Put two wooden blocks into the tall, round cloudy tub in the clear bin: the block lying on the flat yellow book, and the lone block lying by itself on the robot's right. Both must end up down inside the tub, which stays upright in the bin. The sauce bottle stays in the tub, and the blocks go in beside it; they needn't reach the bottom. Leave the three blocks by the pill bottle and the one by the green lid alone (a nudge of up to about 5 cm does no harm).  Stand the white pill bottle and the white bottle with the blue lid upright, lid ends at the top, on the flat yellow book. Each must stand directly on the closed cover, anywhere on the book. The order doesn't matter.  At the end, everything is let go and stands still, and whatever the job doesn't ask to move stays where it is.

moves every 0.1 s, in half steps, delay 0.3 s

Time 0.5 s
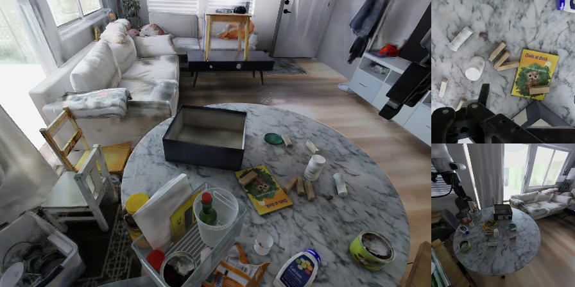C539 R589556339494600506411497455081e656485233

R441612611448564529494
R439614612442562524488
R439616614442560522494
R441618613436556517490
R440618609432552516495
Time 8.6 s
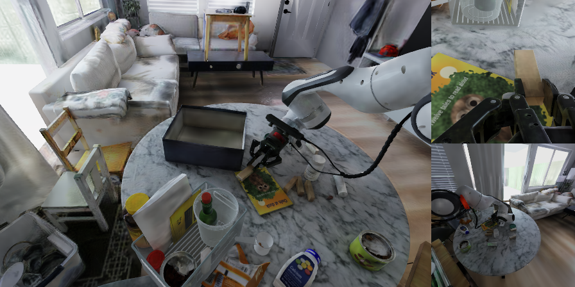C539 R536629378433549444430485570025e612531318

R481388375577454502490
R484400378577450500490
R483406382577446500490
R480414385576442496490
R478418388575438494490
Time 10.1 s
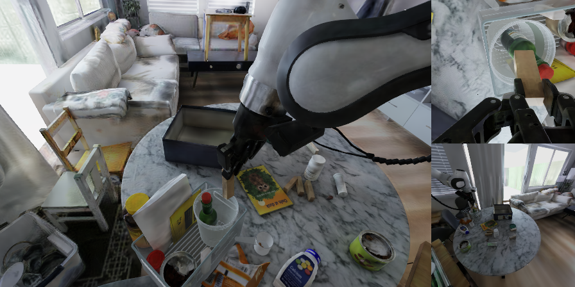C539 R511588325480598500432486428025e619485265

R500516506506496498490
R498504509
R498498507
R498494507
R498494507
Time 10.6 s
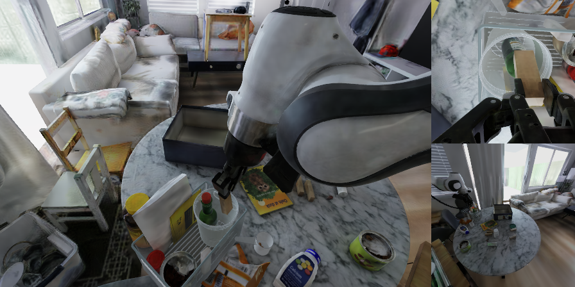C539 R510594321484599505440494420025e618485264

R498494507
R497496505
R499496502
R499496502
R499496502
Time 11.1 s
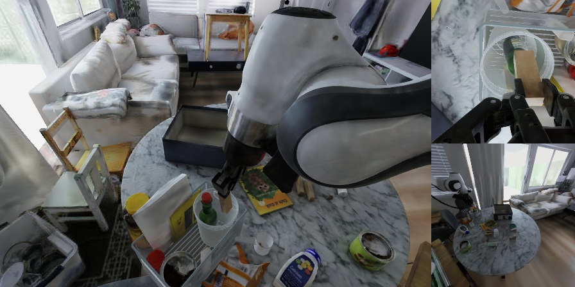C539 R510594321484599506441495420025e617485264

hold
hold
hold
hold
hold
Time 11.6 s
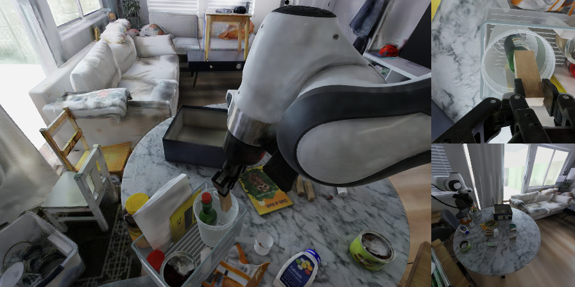C539 R510593322484598506441495420025e617485264

hold
R501506496
R500510494499500502490
R497528490494500510490
R493544488492500515490
R493566488490498515490
R495578489491498513490
R498584492494498510490
R498584494496498507490
R499580496497496505490
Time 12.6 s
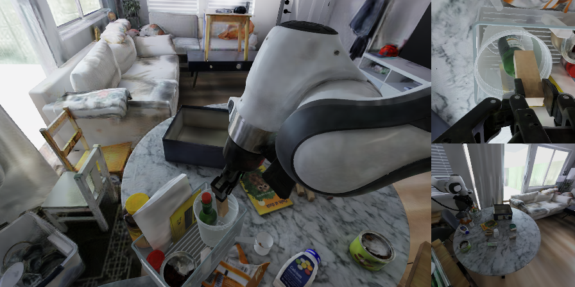C539 R509599320479598504440490420025e616486265

R499578496
R499570498
R499564498
R500550500
R500540500
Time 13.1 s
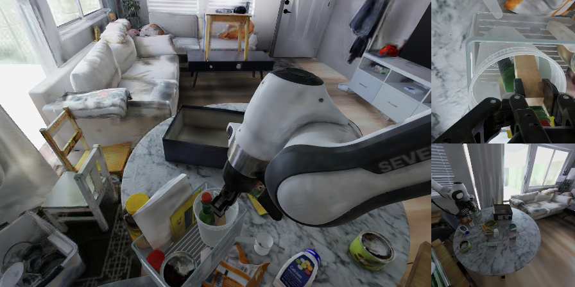C539 R509613320477597503441488420025e610489269

R498526501
R496516501
R496510501
R496508501
R496506501
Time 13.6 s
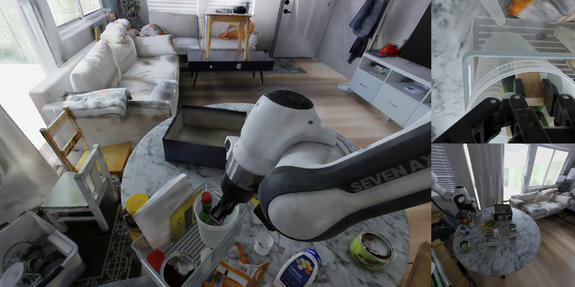C539 R509620320478597502441488420025e607491271

R496506501
R498506501
R500506500
hold
hold
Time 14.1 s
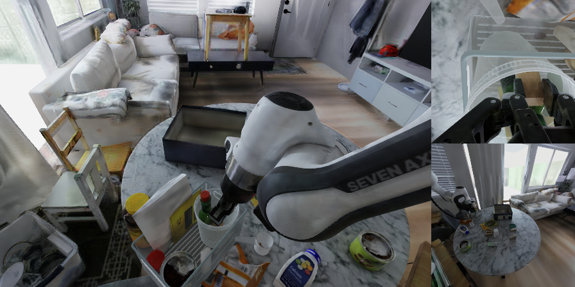C539 R508620320476597502442487420025e606492272

hold
hold
hold
R502498499500502500514
R502498499500502500510
R502498499500502500510
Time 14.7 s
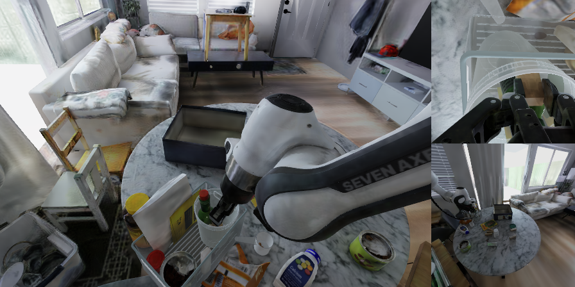C539 R508621320476597502442487420025e606492272

hold
hold
hold
hold
hold
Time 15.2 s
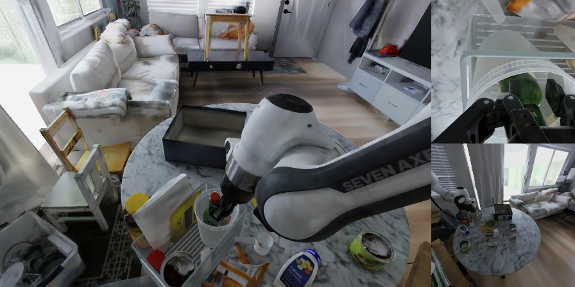C539 R508621320476597502442487420035e606492272

hold
hold
hold
hold
hold
hold
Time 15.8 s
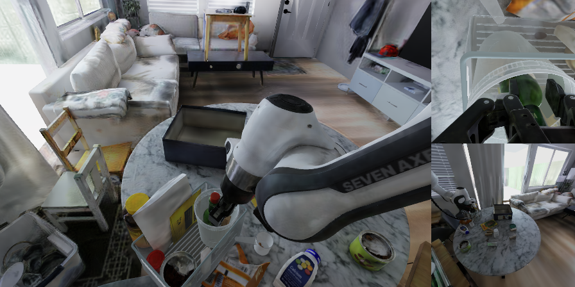C539 R508621320476597502441487420035e606492272

hold
R502484499
R502472499
R509430504
R519394507
R561402535498498494500
R602422564499498490500
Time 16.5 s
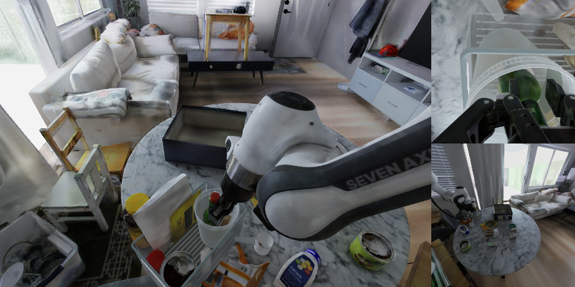C539 R507618320475597502441486420035e609490271

R635458588499496488510
R654486597498496486510
R656502597498494486516
R651508594496494486508
R647508591496492486516
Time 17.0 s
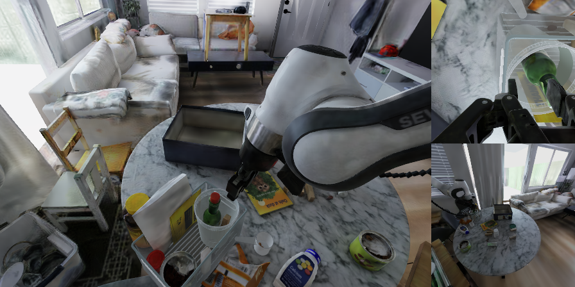C539 R523604332478598503439489422045e619486267

R644508590496492486509
R643510592498492486515
R643512594498492486508
R644516596498492484512
R644520598498492484506
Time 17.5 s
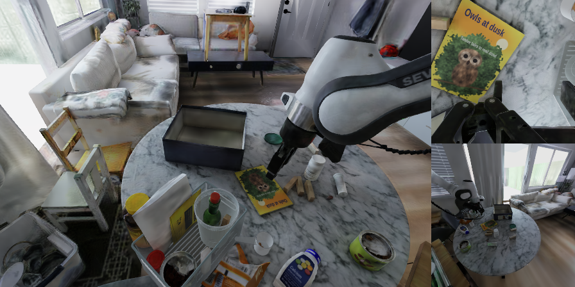C539 R551606351485599501438492422064e625484269

R641528601498492484508
R639534608497492482500
R633544609497490482500
R629550612497490482500
R607556600498490484500
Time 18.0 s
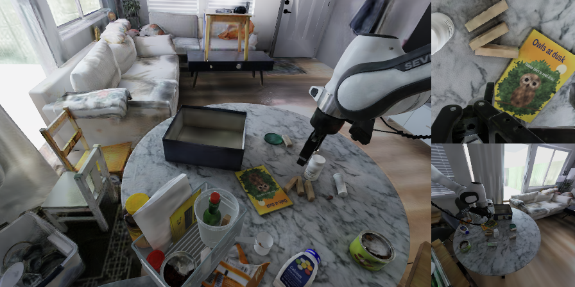C539 R578608367491600501437495422080e628485273

R587560584496492486500
R552552563497492488500
R525542545497492490500
R507528533500490494500
R501516529501490496500
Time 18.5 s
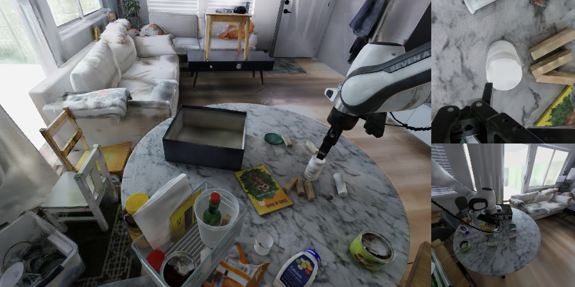C539 R599616380497600500437498422080e627488281

R501510527501492496500
R500506525501492496500
R502508524501492496500
R502508522501492496500
R503510520501494496500
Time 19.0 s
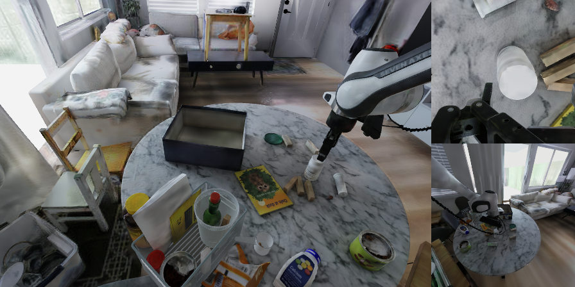C539 R599619381498600499438498422080e625490285

R504508514
R502506508
hold
hold
R499496498
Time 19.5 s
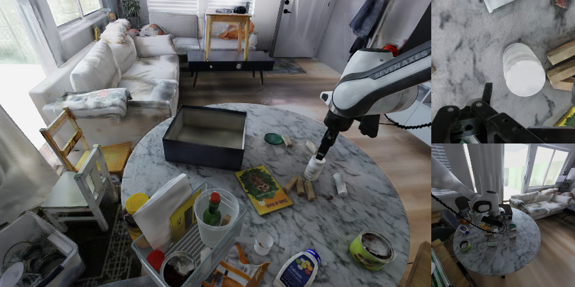C539 R600620384500600500440500420080e624491287

R501496496
R501496496
R501496496
R500496494
R500496494
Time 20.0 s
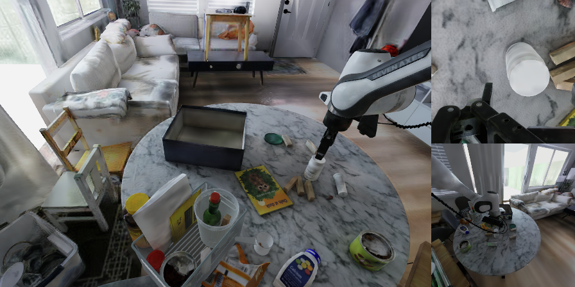C539 R600620385500600500440500420080e624491287

R500496494
R501496496
R501496496
R501496496
R500498494
R500498494
R500500494
R501500496
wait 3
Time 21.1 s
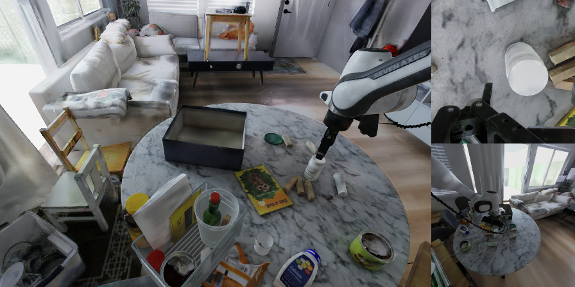C539 R600620384500600500440500420080e624491287

hold
R499506504
R498512507
R498532509
R496552509
R497572511
R496584516
R494582518
R495574520
R494554516
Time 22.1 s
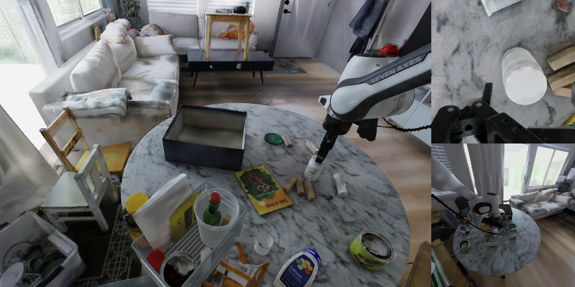C539 R600625383501600499440500420080e623493289

R497538511
R495524512
R495516512
R493514512
R493512512
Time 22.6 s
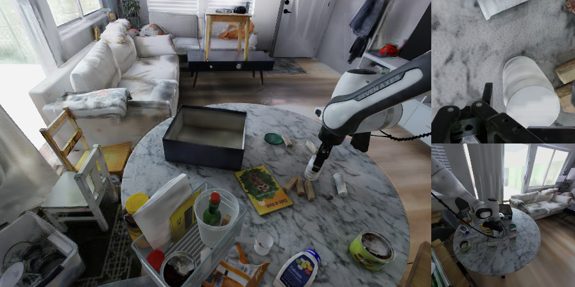C539 R601633383502600498440500420080e621496293

R493512512
R493512512
R495514512
R498512509
R500510506
R499504504
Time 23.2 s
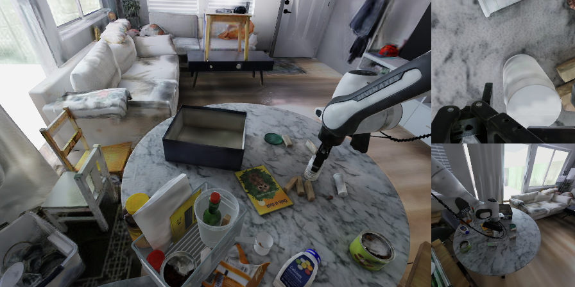C539 R600634383500600500440500420080e621496293

R497500505
R497496505
R497496505
R499496502
hold
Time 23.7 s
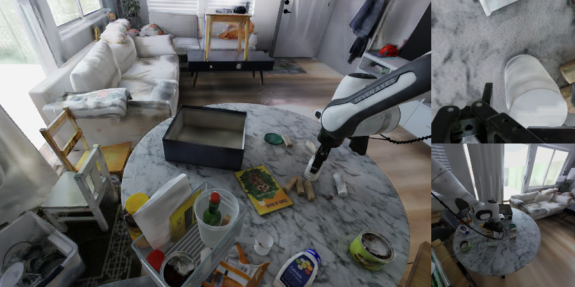C539 R600635384500600500440500420080e620497294

hold
hold
hold
R501500498498500501460
R501500498498500501460
R501500498498500501460
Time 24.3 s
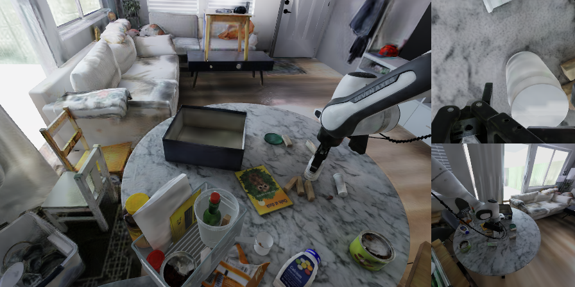C539 R600635384500600500440500420080e620497294

R499500498498500501460
R499500498498500501460
R498500499500500500460
R500500500500500500460
R500500500500500500460
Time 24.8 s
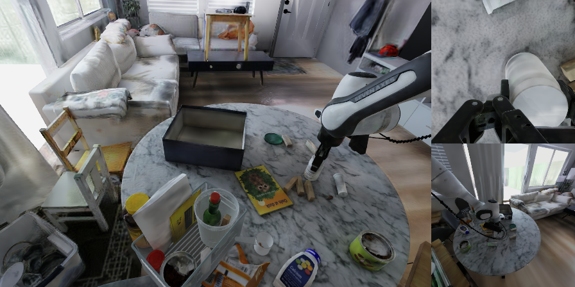C539 R600635384500600500440500420051e621497294

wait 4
R498486501
R496472501
R465440499
R432408495
R387404489
R355412485
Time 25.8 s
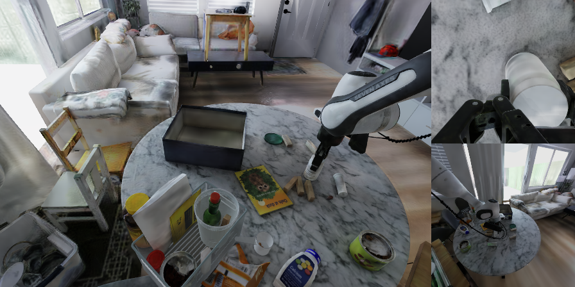C539 R599634385499600499440499420050e620496294

R338446481503502495490
R334476482502502493490
R342510489502502491490
R350534497502504491490
R380554507502504491490
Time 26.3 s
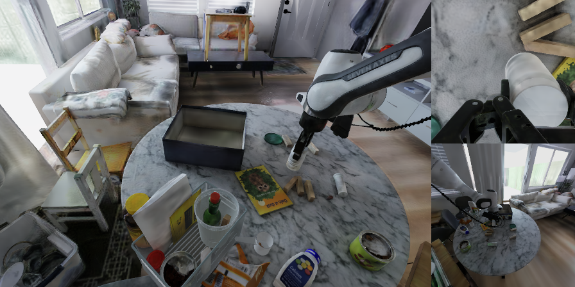C539 R572620382496600499441497419050e616496290

R406564513504504491490
R446554516504504491490
R476540519504504491490
R493520519506504492490
R500504515507504494490
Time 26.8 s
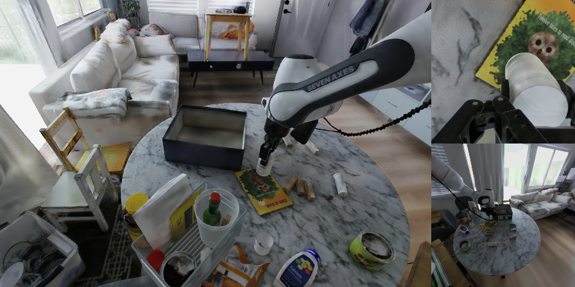C539 R549627379497600497442496419050e607502293

R503498512507504494490
R503496510507504494490
R505496509507502494490
R506498507507502494490
R503498505505502495490
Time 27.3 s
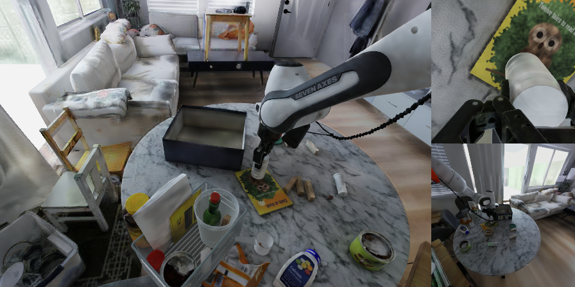C539 R547630381497600497441496419050e605505296

R501498504
hold
hold
hold
hold
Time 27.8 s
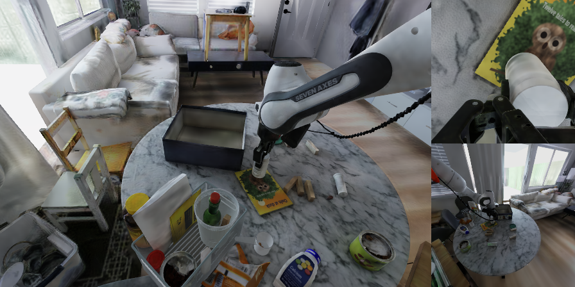C539 R548630381500600499440499420050e604505296

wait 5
R501506498
R503510495
R503514495
R504518493
R504520493
R504520493
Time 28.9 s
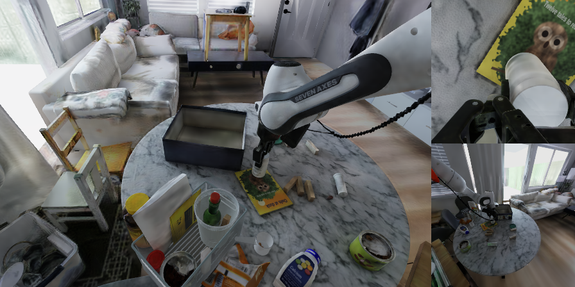C539 R548630382500600499440500420050e604505296

R502520493
R502520493
R502520493
R502520493
R502518493
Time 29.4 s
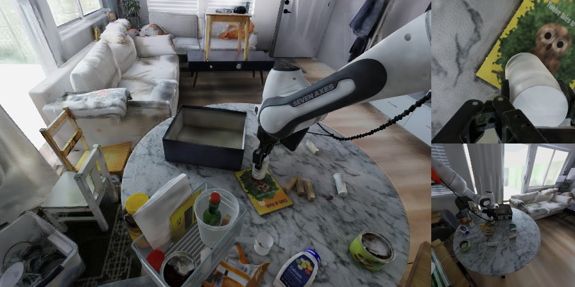C539 R548633382501600500440500420050e603506296

R500500500
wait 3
R500500500500500500530
R500500500500500500530
R500500500500500500530
R500500500500500500522
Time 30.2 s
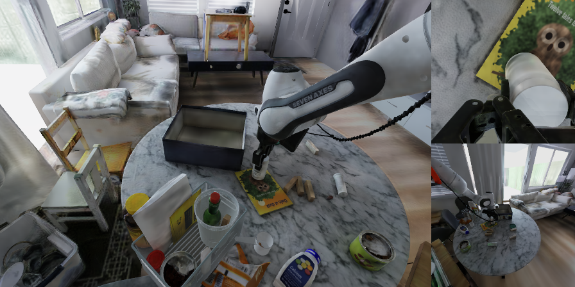C539 R548633382501600500440500420050e603506296

R500500500500500500513
hold
hold
hold
hold
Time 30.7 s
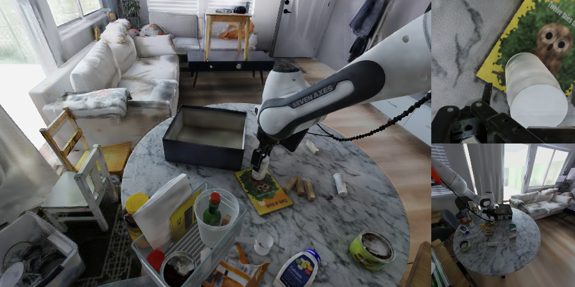C539 R548633382501600500440500420081e603506296

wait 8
R500486500
R500470500
R508430500499508504500
R516392498500516506500
R541400497497544519500
R559420497494570533500
R576454490491588542500
R584480490488598547500
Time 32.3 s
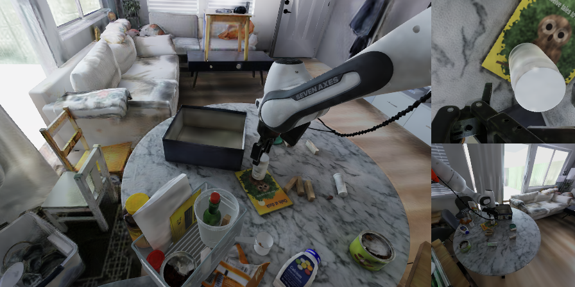C539 R548624385497600503435500424081e606503295

R584494488485602545493
R579496485483604544493
R573494487478606543490
R569492488476606544495
R570492490472606543492
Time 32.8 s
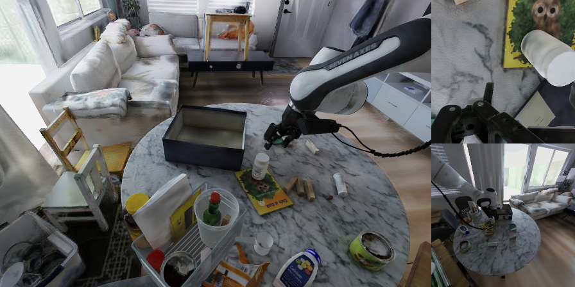C539 R561619389473596505407475473073e616496291

R571492493472606543495
R571494495470606541492
R572494497468606542495
R572496497467604540493
R572496499467604540500
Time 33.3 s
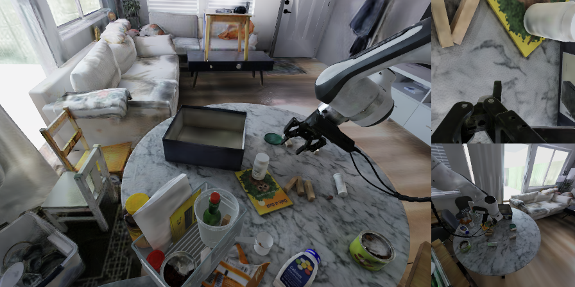C539 R574620391455588515421453539062e622494290

R571498502469604539492
R571498502469604539495
R569500502471602539493
R569500502474600540500
R569502504478600541495
